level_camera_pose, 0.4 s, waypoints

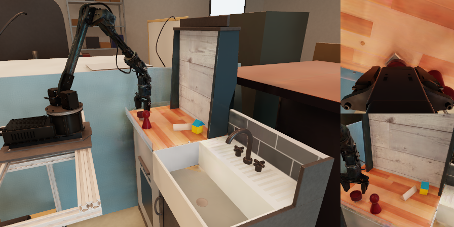R -116 310 895, -1 100 -1, 64 0 -77, 56. Camera 362, 0 35 94, 100 0 0
R471578474499600499564500423056

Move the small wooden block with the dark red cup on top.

R471587475500600500565500424056
